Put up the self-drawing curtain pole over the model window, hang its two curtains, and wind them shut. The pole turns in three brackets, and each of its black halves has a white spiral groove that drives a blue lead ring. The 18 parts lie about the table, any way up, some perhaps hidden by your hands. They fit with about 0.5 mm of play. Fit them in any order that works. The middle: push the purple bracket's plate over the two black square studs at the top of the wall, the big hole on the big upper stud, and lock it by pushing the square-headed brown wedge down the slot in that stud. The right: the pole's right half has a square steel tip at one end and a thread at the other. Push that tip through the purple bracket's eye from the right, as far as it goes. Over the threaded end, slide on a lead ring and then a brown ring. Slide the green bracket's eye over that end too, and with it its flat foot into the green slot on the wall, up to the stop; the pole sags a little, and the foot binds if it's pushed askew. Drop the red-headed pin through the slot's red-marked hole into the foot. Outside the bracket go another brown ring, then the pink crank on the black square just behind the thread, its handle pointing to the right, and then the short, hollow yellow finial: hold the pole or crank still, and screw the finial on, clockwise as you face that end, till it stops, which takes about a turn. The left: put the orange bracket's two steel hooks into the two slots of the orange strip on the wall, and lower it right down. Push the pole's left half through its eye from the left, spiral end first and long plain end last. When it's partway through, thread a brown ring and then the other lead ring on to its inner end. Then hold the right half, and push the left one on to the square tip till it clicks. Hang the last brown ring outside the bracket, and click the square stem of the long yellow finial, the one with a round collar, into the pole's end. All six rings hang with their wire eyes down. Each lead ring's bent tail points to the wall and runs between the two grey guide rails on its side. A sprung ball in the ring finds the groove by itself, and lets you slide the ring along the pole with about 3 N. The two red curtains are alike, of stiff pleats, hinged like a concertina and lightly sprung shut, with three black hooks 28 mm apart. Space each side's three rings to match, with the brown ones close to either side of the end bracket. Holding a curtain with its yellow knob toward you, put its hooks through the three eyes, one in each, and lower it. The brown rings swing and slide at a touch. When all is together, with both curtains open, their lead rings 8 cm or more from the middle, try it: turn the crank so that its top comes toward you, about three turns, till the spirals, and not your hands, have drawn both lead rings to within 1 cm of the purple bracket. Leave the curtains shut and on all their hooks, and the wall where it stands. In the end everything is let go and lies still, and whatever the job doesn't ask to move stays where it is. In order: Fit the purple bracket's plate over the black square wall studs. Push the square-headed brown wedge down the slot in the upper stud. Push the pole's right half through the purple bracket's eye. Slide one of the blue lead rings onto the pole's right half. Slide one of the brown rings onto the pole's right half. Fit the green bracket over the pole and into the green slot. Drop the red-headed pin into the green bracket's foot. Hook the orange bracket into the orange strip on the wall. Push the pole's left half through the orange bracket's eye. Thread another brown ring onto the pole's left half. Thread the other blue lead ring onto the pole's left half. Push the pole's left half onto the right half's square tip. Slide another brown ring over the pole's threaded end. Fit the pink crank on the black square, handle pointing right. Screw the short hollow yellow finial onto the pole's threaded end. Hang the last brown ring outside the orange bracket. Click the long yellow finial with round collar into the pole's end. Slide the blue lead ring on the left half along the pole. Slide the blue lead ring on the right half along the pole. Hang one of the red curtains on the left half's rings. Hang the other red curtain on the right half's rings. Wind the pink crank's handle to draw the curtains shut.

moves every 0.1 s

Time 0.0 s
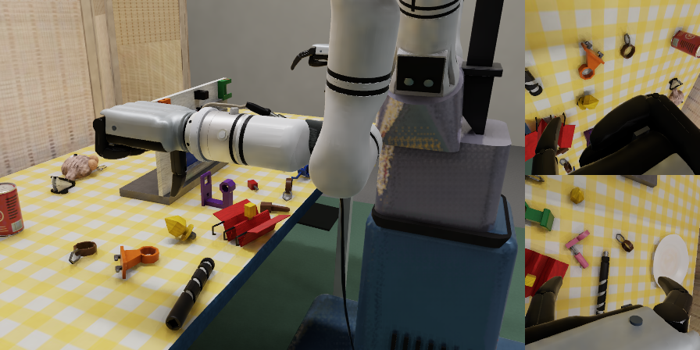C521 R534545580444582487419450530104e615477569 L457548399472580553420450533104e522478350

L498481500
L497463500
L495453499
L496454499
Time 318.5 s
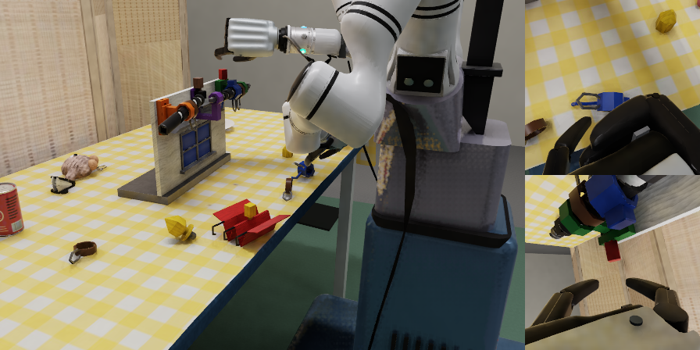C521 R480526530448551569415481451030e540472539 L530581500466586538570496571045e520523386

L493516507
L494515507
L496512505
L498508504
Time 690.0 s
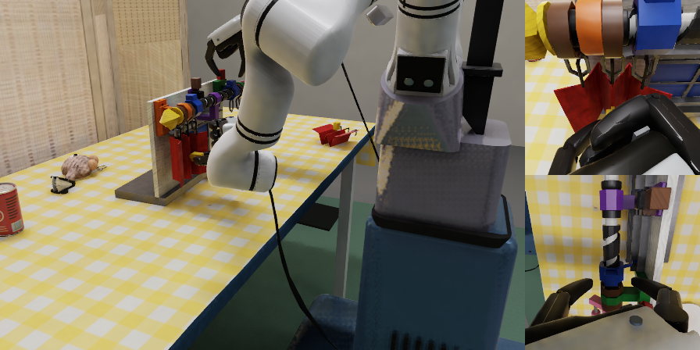C521 R481533514500600499406500535044e539451531 L468567465420551531536501593014e506501374

hold
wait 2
L500502500
L501503500
L501504500
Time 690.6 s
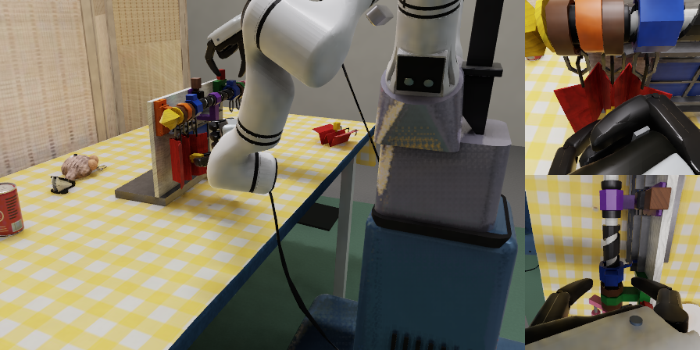C521 R481533514500600499406500535044e539451531 L468568465420551531536501593014e506502374

L501504500
L501504499
L502504500
L502504499
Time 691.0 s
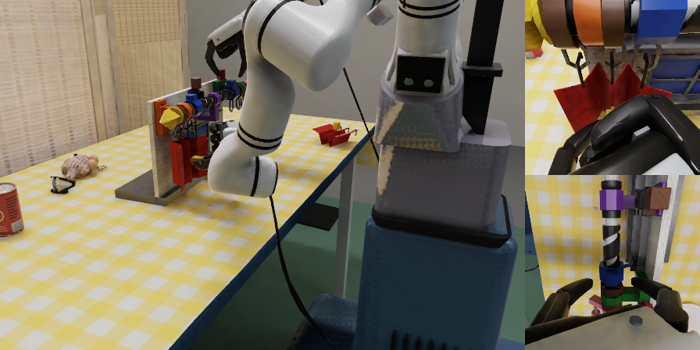C521 R481533514500600499406500535044e539451531 L468570465420551531536501593014e506503375

L503504499
L503504499
L503504499
L502503499
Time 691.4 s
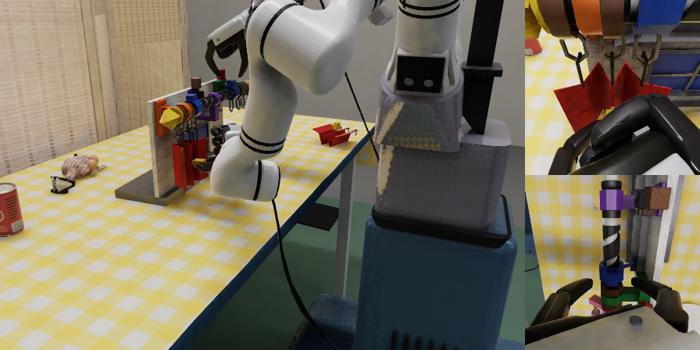C521 R481533514500600499406500535044e539451531 L469571465420551531536501593014e507504375

L501502499
hold
hold
hold
L500501499500499501514
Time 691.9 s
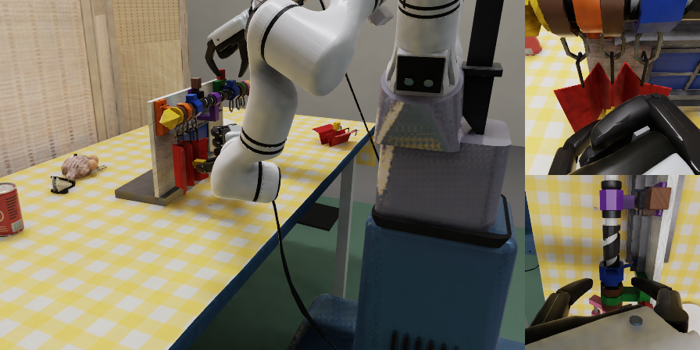C521 R481533514500600499406500535044e539451531 L469571464420551531536501593014e507504375

L500501499500499501508
hold
hold
hold
hold
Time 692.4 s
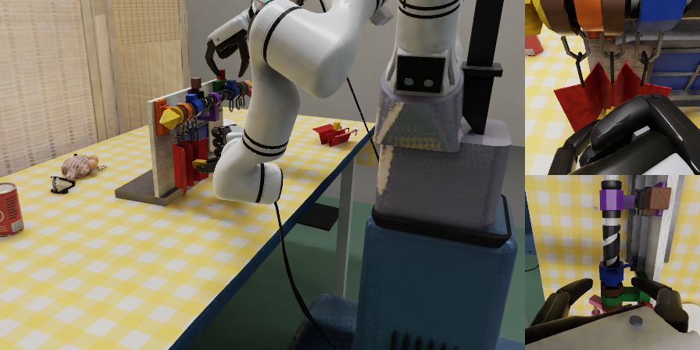C521 R481533514500600499406500535044e539451531 L469571464419550530536501593014e508505375

L501499499500500499516
L503498499500500499516
L502498499500500500509
hold
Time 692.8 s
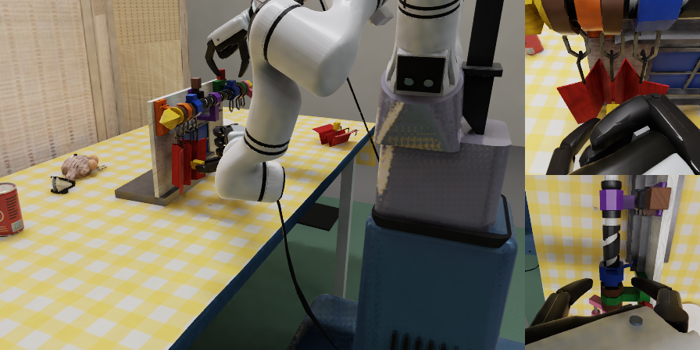C521 R481533514500600499406500535044e539451531 L470571464419551530536501593025e508504374

L504497498
L509493496
L517488493
L524484490
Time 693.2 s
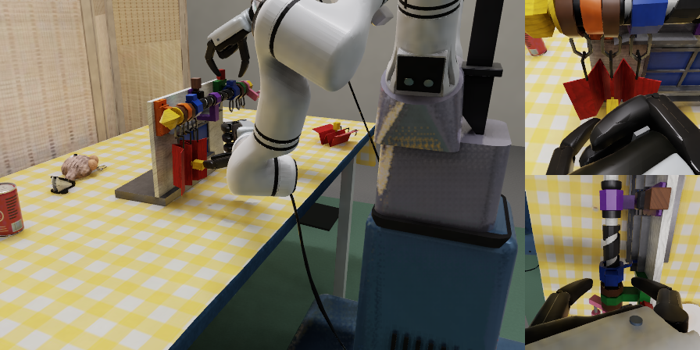C521 R481533514500600499406500535044e539451531 L475567462419550530536501593025e509502370

L516490493
L504497497
hold
hold
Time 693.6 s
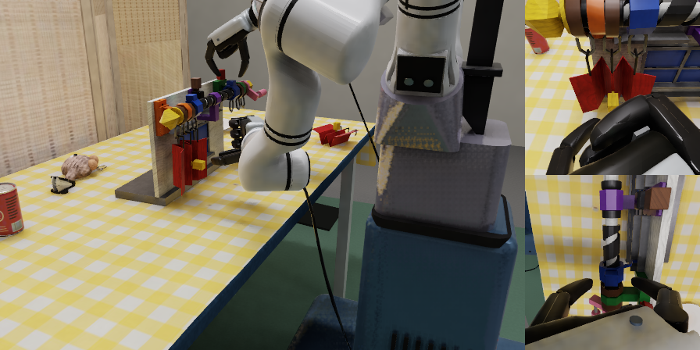C521 R481533514500600499406500535044e540451532 L478566461419551530536501593025e511500367

hold
R495496514503497502500 L497492494503497497500
R490491527505494503500 L495485488506495493500
R489489535505494503500 L494481485507494492500
R493493520503497502500 L496488490504496496500
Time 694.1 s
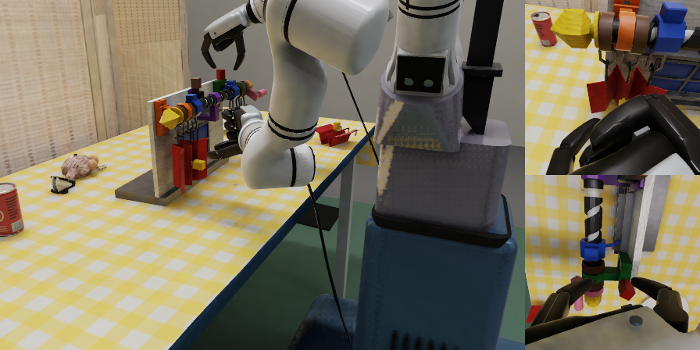C521 R478530524496600505404495529044e544449539 L476561457422555529529492595025e512497363

R495498521504496502500 L496488490504496495500
R493500528505492503500 L495484488506495492500
R493500538506493504500 L493480485507494492500
R496500522504496502500e513505519 L496488491504496496500
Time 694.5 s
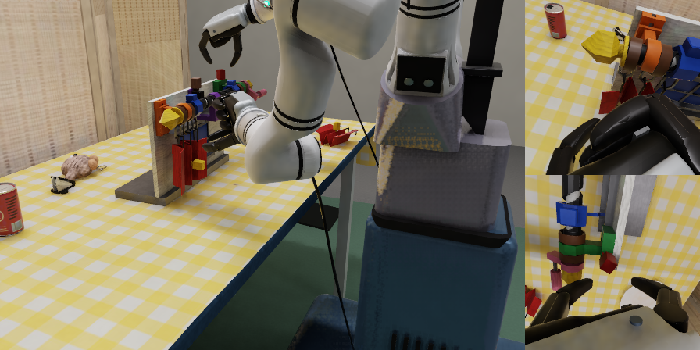C521 R475529535491599511403489520044e550449547 L475555452426561528522482596025e514494360

R499508520504495502494e512511520 L496488491504496496500
R498515524504491503494 L496485488506494493500
R502522532506490502500 L494481484507493492500
R500512520504494502500 L497488490505496496500
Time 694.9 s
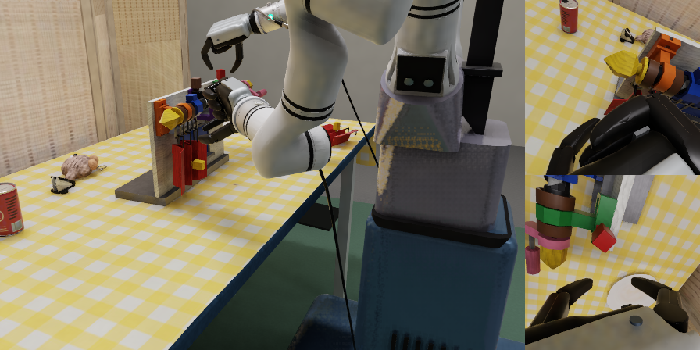C521 R475535545486598516402484508044e556455556 L473550448429565527513473596025e516490357

R505514517504495502500 L496488491505496496500
R507521519505492503500 L496485488506495493500e501488495
R513530525506491502500 L494481485507494493500e502484494
R508518514504494501500 L497489491504496496500
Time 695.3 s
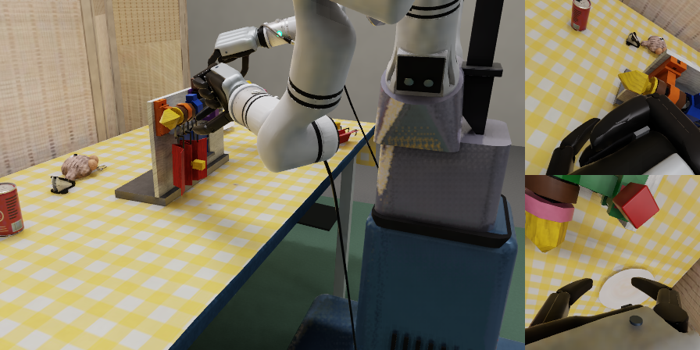C521 R477542553480596521402480497044e562463562 L471544443433569528503465594025e517486354

R512517512505494500494 L497489491504496495500
R516519514506491502494 L497485488506495493500
R524527520507491501500e527525516 L494481485507493493500
R515517511505495501500e518517510 L497488491504496496500
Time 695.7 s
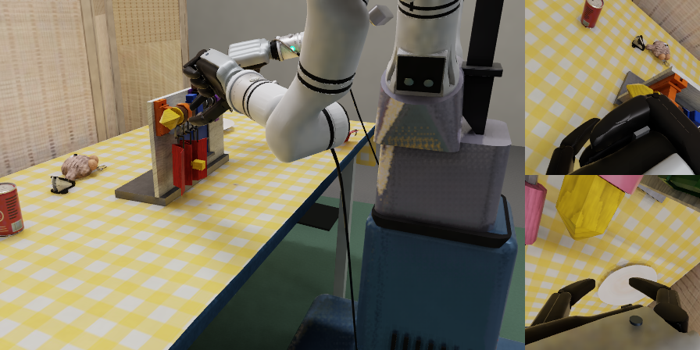C521 R484549559475593526404478485038e569469567 L470539439438573529493459591025e519482352

R517515508504495500500 L497489491504496496500
R522515509506492501500 L496486488507494493500
R530521516508492500500 L494482485508493492500
R518513509504495501500 L497488491504496496500
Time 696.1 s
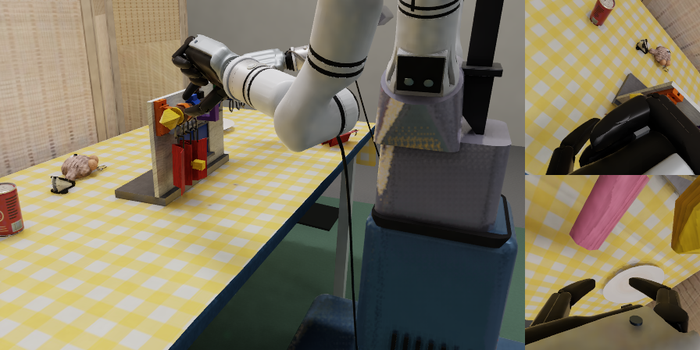C521 R492555563471591531406479474038e576474569 L469533435442576530483452586025e521478350

R519511507504495500500 L497488491504496496500
R526511507507493500500 L497485488506494494500
R534516511508492499500 L495482485507493493500
R520509506504495500500 L497489491505496496500
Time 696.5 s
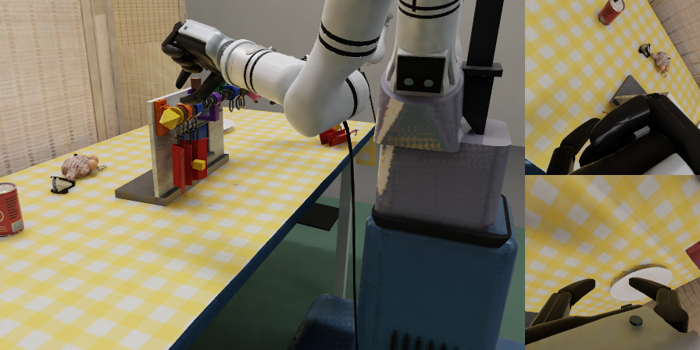C521 R503560566468588536409482464038e582476571 L467528430446578532472448581025e524473348

R521508504505495500495 L496489491504496497500
R528509504506493500495 L497486488506494494500
R536514507507493498500 L496482486507493493500
R521507504505496499500 L497489491504496496500
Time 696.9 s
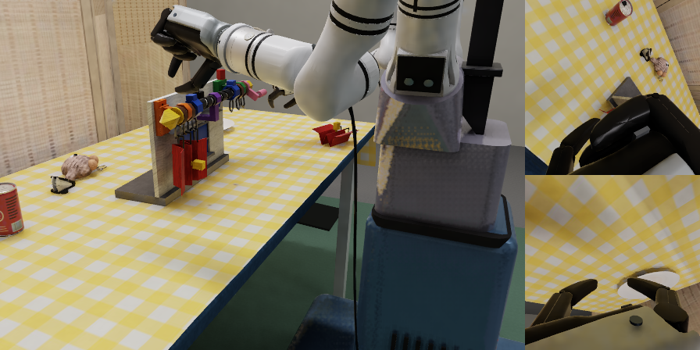C521 R513564568466585540412486455034e587478572 L466523426450580534462444574025e526468347

R521506502505496499500 L497489491504495496500
R528507502507493499500 L497486489507494494500
R537511505508493498500 L496483486508493493500
R522506503504496499500 L497489491504495496500
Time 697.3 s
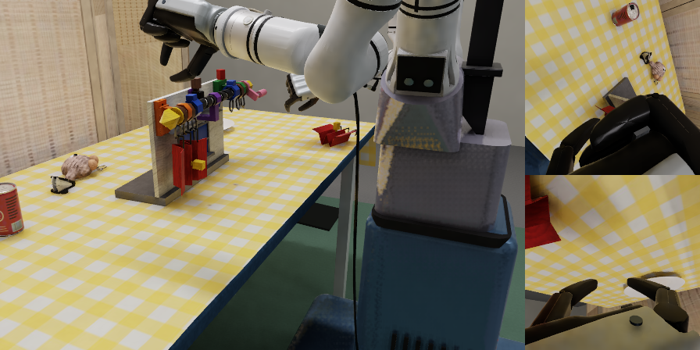C521 R524566570464582545416493447033e591479572 L465518422454581537452442566025e528463347

R522506501504496499500 L499495497
R529505501507493499500
R537509501508493497500
R522505500505496499500
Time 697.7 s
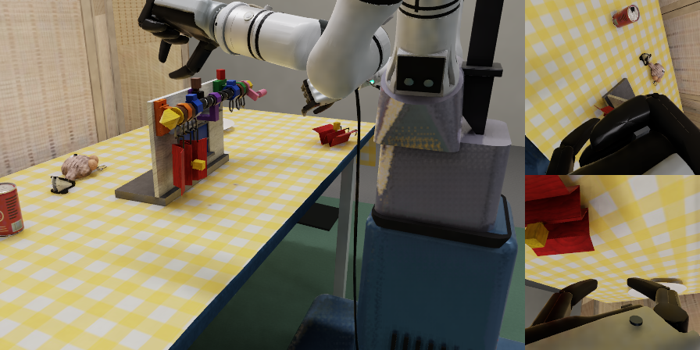C521 R535569570462578550420500440033e596481572 L465517421454581537451442565025e528462347

R522504501505496499500
R529505501507494498500
R535507500507494497500
R522504500505496498500
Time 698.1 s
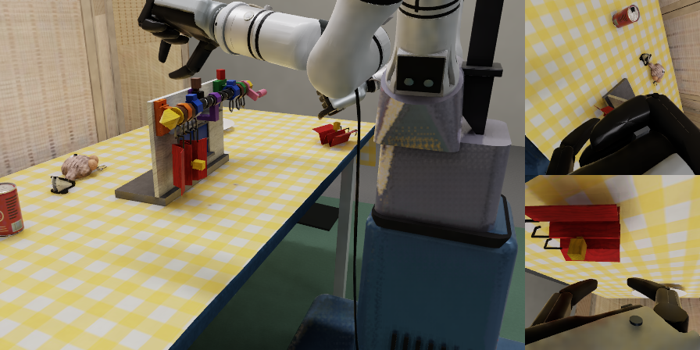C521 R546571571460574554425507434033e600482572 L465517421454581537451442565025e528462347

R518503500504497498500
R518502501505496499500
R519502501504497499500
R514502500503498499500
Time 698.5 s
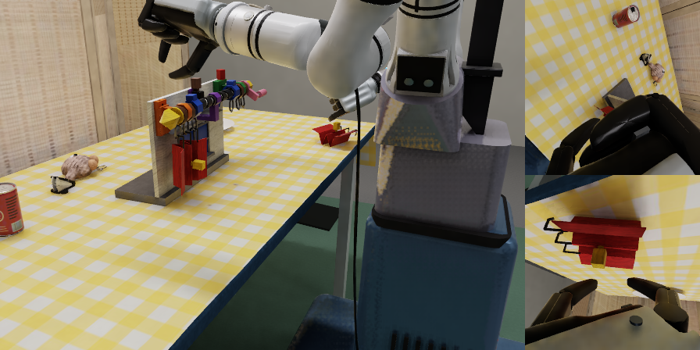C521 R553572571459572557428513432033e603482571 L465517421454581537451442565025e528462347

R511502499502498499500
R509501499502498499500
R508501499
R508501500502499500500
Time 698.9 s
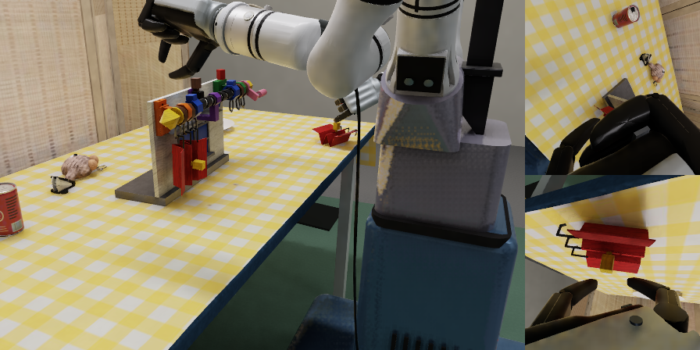C521 R557572571459570558430516431033e604482571 L465517421454581537451442565025e528462347

R508501500502498500500
R508502498501498499500e498503500
R505501499e497502500
R501501499
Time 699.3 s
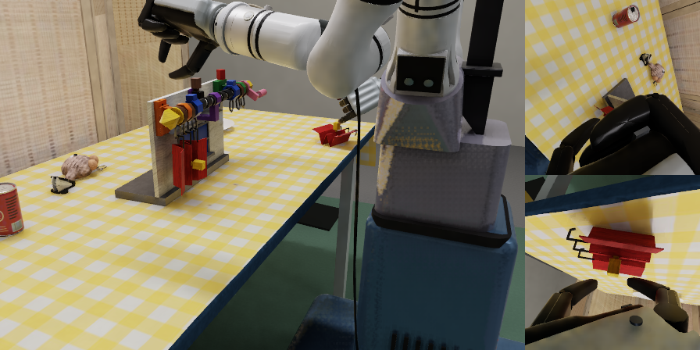C521 R559573571458570558431518430033e604483571 L465517421454581537451442565025e528462347

hold
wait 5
R496505505
R493511510
R491512511
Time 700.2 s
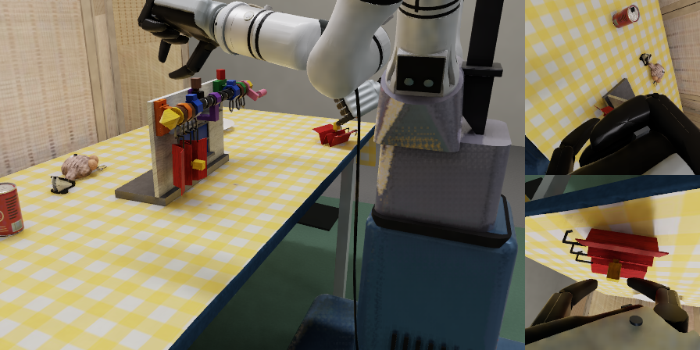C521 R558575574458570558431517430033e604486570 L465517421454581537451442565025e528462347

R491512510501501500500
R493510509
R495508507
R497505504500500500487
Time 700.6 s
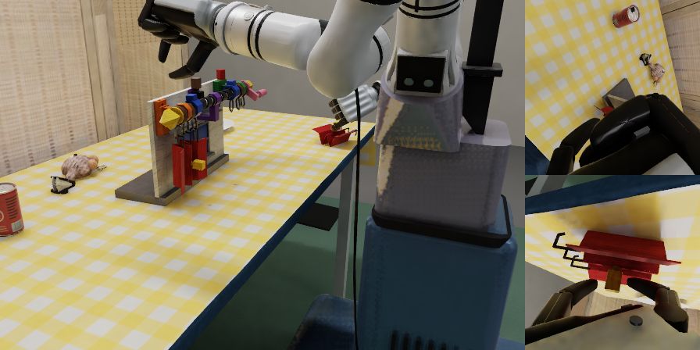C521 R555579577459570559431518430029e603489570 L465517421454581537451442565025e528462347

R498504503500500500487
R499502502500500500478
R500501501500500500482
R500500500500501500489
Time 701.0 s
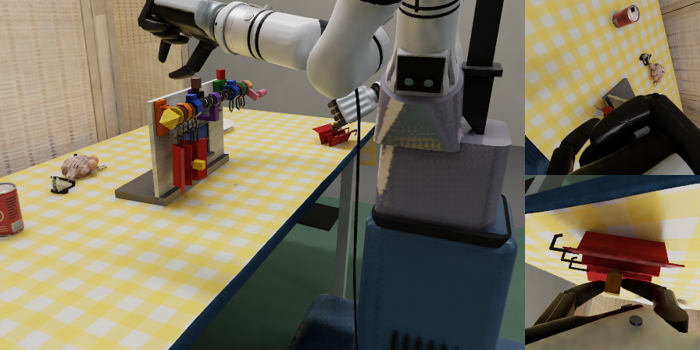C521 R554580577459570559431518430015e603490569 L465517421454581537451442565025e528462347

R501500500500501500489
R501500501500500500489
R501497502
R501494500
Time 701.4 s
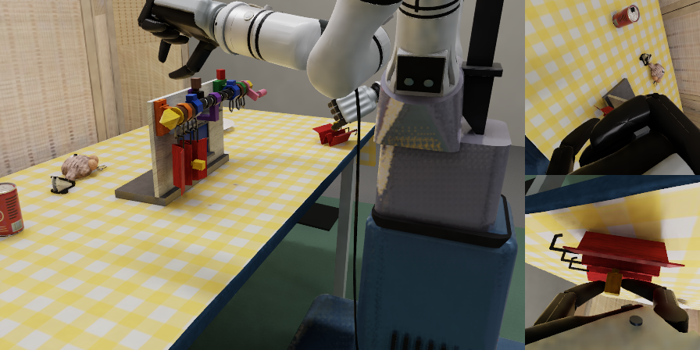C521 R555579577459570559431517430015e603489570 L465517421454581537451442565025e528462347

R500485500
R500479500
R501476501
R501476501
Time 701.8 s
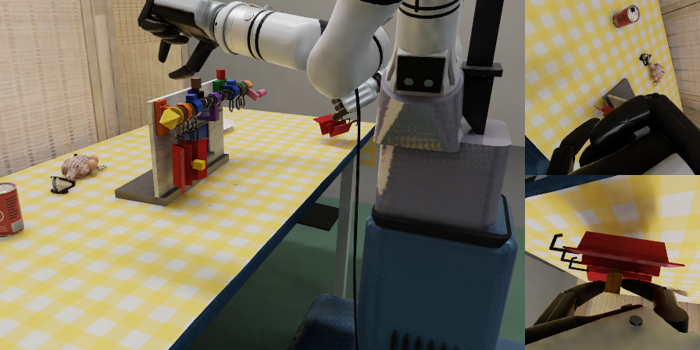C521 R555571577459570559430517430015e602482571 L465517421454581537451442565025e528462347

R500485501
R500495500
hold
hold
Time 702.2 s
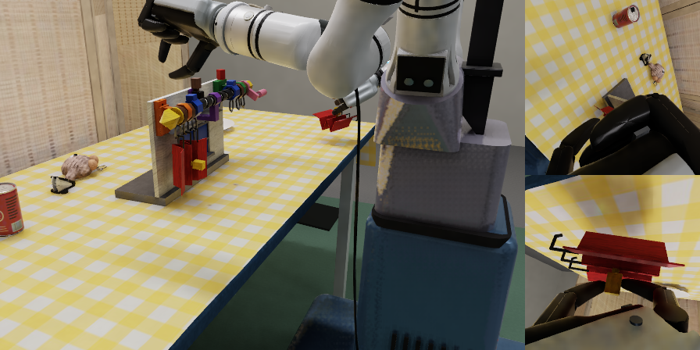C521 R554569577459570558430517430015e601479572 L465517421454581537451442565025e528462347

hold
R492501488507497498490
R483503477514494497490
R487503481508497497490
R487503482509497497490
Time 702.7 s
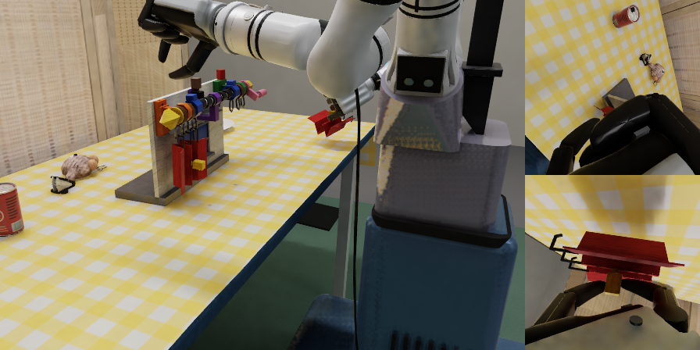C521 R549569570456561566436531430015e597475572 L465517421454581537451442565025e528462347

R482502478515494496490
R487502481507496497490
R487501482508496497490
R482500477515493496490
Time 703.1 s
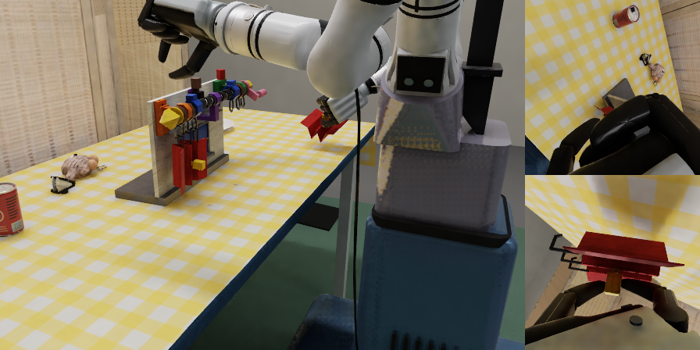C521 R543570562452549573444547432015e592473572 L465517421454581537451442565025e528462347

R487500481506496497490
R489501484506496496490e483497498
R484499479514492495490e477496497
R481499470513490494490
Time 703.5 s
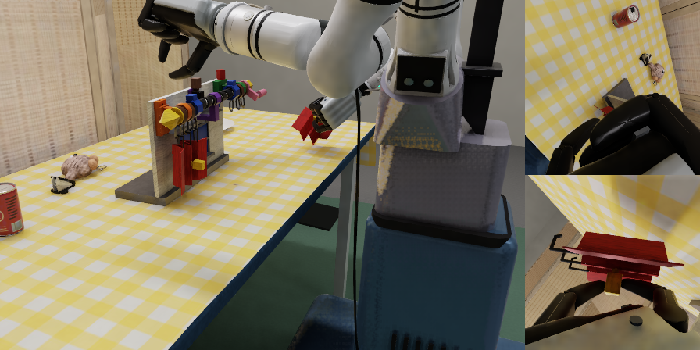C521 R536569554446539575455562436015e585471571 L465517421454581537451442565025e528462347

R483500472512490493490
R482500474511489494490
R483501474510489494490
R483500476511487494490
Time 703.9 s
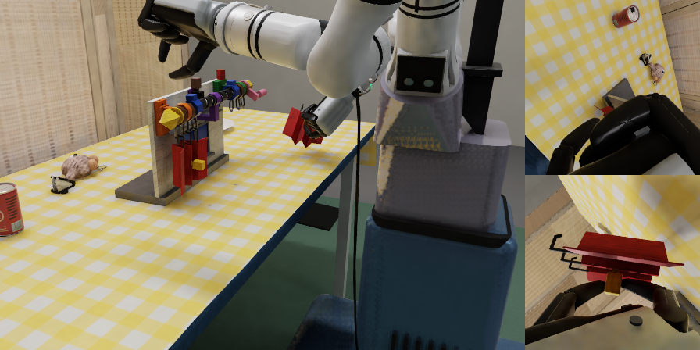C521 R528568544436530571472577442015e572469568 L465517421454581537451442565026e528462347

R484501477511487494490
R484501478510486495490
R485502478509485495490
R486502480510484495490
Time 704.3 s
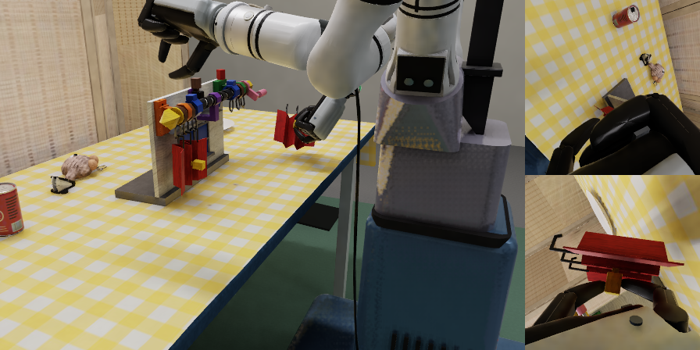C521 R521568535423524560489587451015e558466560 L465517421454581537451442565026e528462347

R488502480509484496490
R488502481509484496490
R488503483509483497490
R488503484508483498490
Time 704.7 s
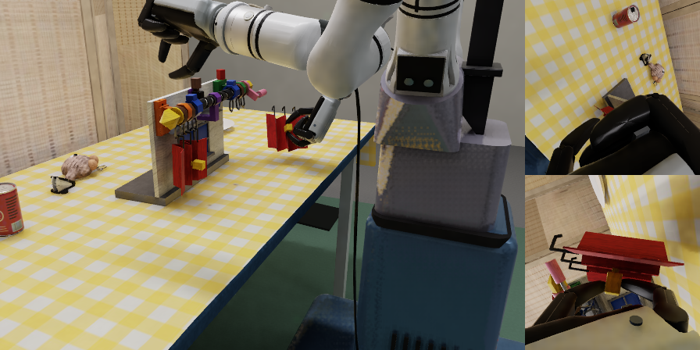C521 R515569527412520542503593462015e548461550 L465517421454581537451442565026e528462347

R489503485508483498490
R488503485509482499490
R489504485509482500490
R490504486508483501490
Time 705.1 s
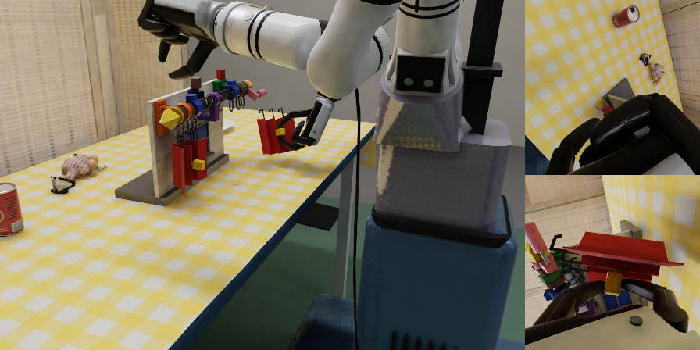C521 R510570521404517521512597477015e543459542 L465517421454581537451442565026e528462347

R490504487507483502490e495501492
R490504489507483504490e497505496
R490503489506483505490
R491503491506483507490
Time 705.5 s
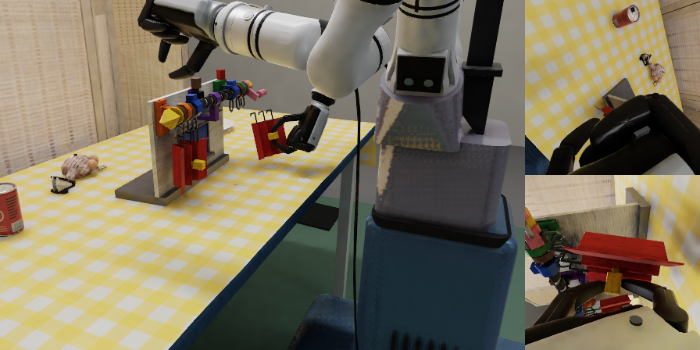C521 R506571516400509496509599490015e541460540 L465517421454581537451442565026e528462347

R490502493507484508490
R491501496506485509490
R490498497506485510490
R491494501507486511490
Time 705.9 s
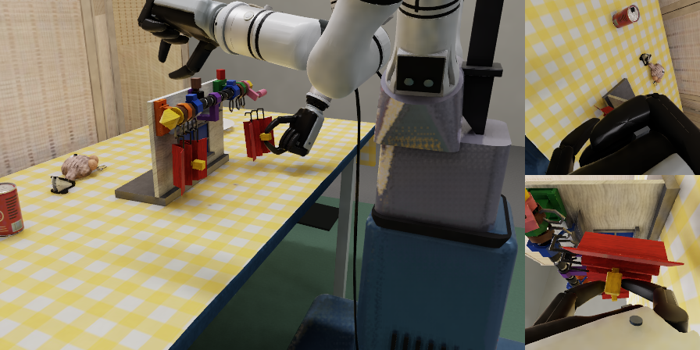C521 R502570515404497473496600501015e540464539 L465517421454581537451442565026e528462347

R492491503507486511490
R492494505504492507490
R492497504501497504490
R492497503501498503490
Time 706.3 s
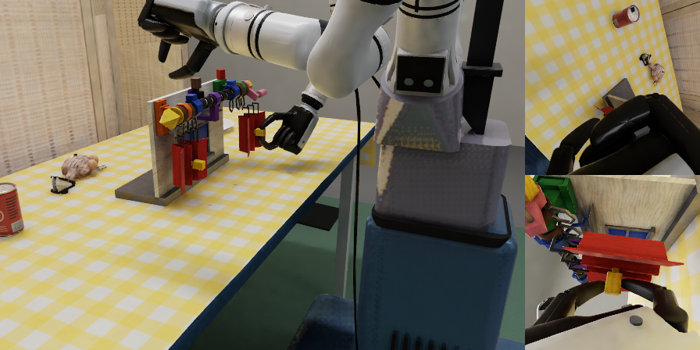C521 R499568516408490463487599505015e541465541 L465517421454581537451442565026e528462347

R493498504
R493498504501498501490
R493498504501498502490
R495498503
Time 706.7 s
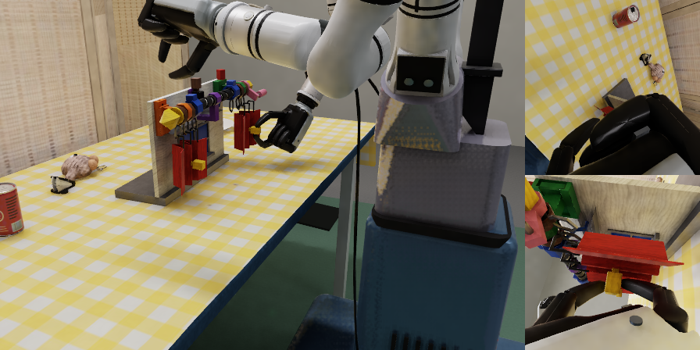C521 R496567517409488460485599506015e541465541 L465517421454581537451442565026e528462347

R498500502
hold
hold
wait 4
R499499499500499499490
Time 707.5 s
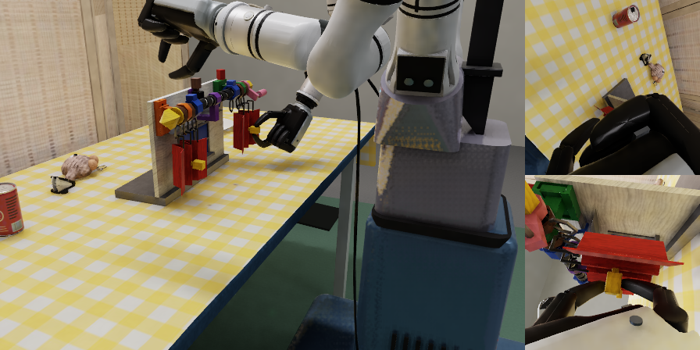C521 R496567517409488460485599506015e541465541 L465517421454581537451442565026e528462347

R497498499
R494498501501498500490
R493499502
R493499502
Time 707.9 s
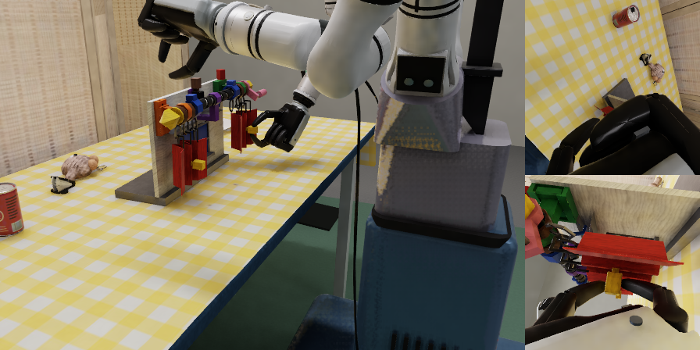C521 R494567518409489459485599506015e541464541 L465517421454581537451442565026e528462347

R493498501
R493498501
R493499502
R493499502
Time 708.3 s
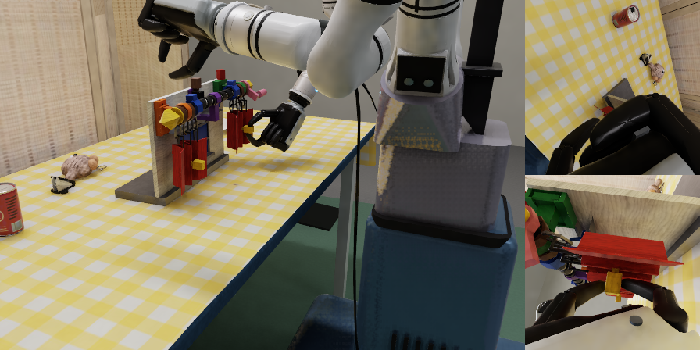C521 R491567519410489459485599506015e541464541 L465517421454581537451442565026e528462347

R493499502
R494499502
R494499502
R496499501
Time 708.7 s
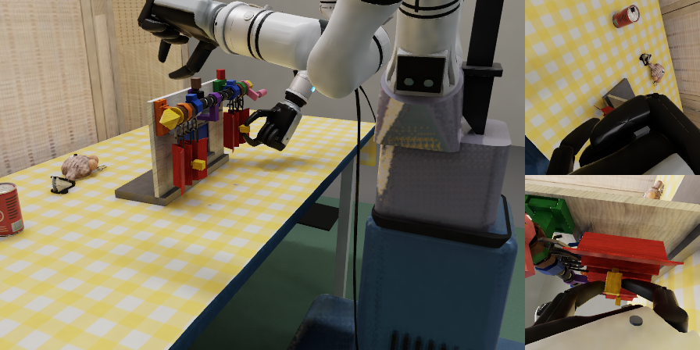C521 R489567519410489459485599506015e541464541 L465517421454581537451442565026e528462347

R498499501
hold
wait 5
R500501500
R500503499
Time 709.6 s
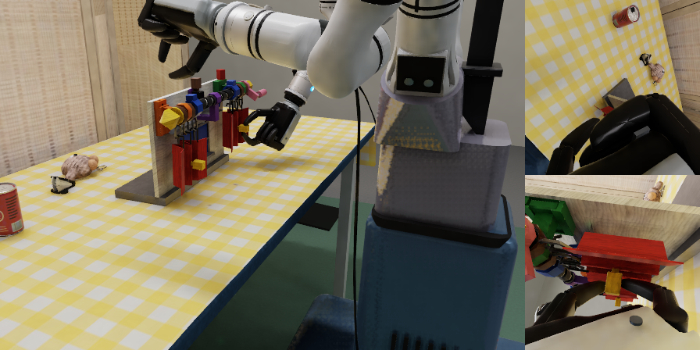C521 R489567520410489459485599506015e541464541 L465517421454581537451442565026e528462347

R501505499
R501505499
R501505499
R501505498
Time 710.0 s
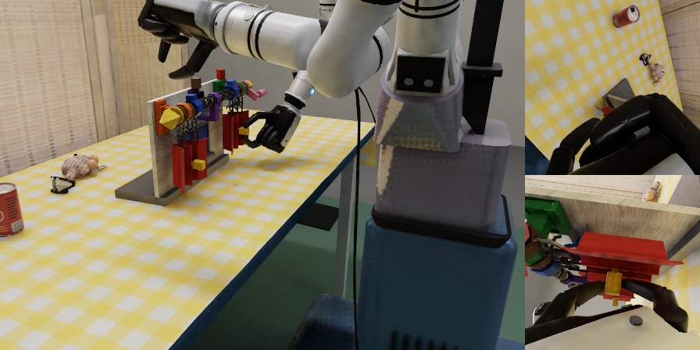C521 R489569520410489459485599507015e541465541 L465517421454581537451442565026e528462347

R502504498
R502503498
R502504498
R502504498
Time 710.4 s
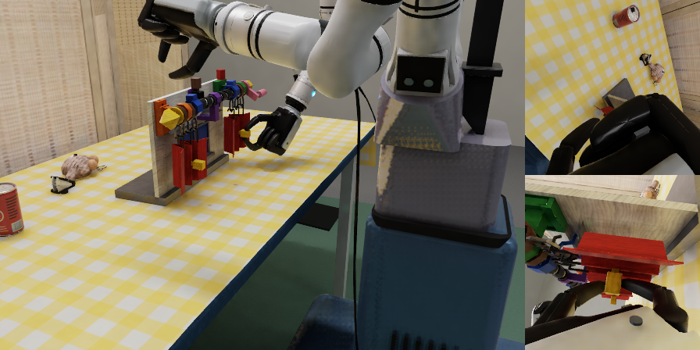C521 R490570519410489459485599507015e541467541 L465517421454581537451442565026e528462347

R502503499
R501501499
hold
hold
R501501499500500500514
